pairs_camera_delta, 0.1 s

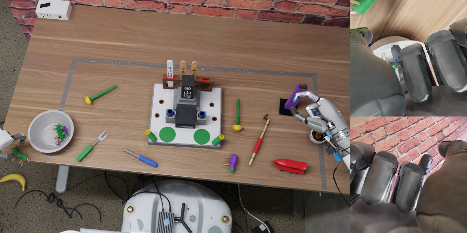R 369 -37 1146, -89 -19 41, -33 89 -31, 17, tips -22 -150 237, -19 -173 236, -2 -142 143, 18 -144 136, 36 -150 126. L -570 114 1325, 2 30 95, 31 -91 28, 33, tips -47 142 232, -46 183 233, -14 143 136, 7 145 130, 26 151 122. Camera 1352, 0 -38 -92

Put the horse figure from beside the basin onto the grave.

R: position x=-7 y=-1 z=-1 rotation rx=-1.5 ry=-4.3 rz=+2.9 grip=+2 thumb thumb_x=+0 thumb_y=-1 thumb_z=+0 index index_x=+0 index_y=+0 index_z=+0 middle middle_x=+0 middle_y=+0 middle_z=+0 ring ring_x=+0 ring_y=+0 ring_z=+0 | L: position x=-11 y=+15 z=+23 rotation rx=-4.3 ry=-2.3 rz=+2.1 grip=-1 thumb thumb_x=+0 thumb_y=+0 thumb_z=+0 index index_x=+0 index_y=-1 index_z=+0 middle middle_x=+0 middle_y=+0 middle_z=+0 little little_x=+0 little_y=+0 little_z=+0
